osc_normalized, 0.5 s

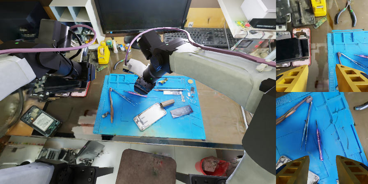R 349 24 82, 13 39 -91, 94 -34 -1, 41. L 352 241 143, 48 -1 -88, -1 -100 0, 42. Camera 59 3 546, 48 6 -87, 7 -100 -3

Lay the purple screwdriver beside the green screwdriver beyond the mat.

[-0.034, -0.044, -0.099, -0.014, 0.028, 0.057, 0.10, 0.000, 0.000, 0.000, 0.000, 0.000, 0.000, 0.10]
